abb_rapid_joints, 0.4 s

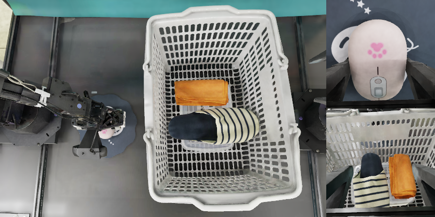R joints -7 -64 38 9 47 -8, 0 -251 391, 0 93 -36, 100 0 0, 63. L joints -5 -1 51 -1 40 86, -22 224 24, -1 1 -100, -1 100 1, 58. Camera -157 0 799, 24 5 -97, 3 -100 -4
T_ROB_R: MoveAbsJ [-7.2,-64.0,38.5,9.0,47.5,-8.4], vmax, fine, tool0;
T_ROB_R: g_MoveTo 63.2;
T_ROB_L: MoveAbsJ [-4.9,-1.4,51.2,-0.9,40.3,85.5], vmax, fine, tool0;
T_ROB_L: g_MoveTo 57.6;

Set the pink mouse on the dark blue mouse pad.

T_ROB_L: MoveAbsJ [-5.3,-0.4,51.6,-1.0,38.6,85.2], vmax, fine, tool0;
T_ROB_L: g_MoveTo 16.4;
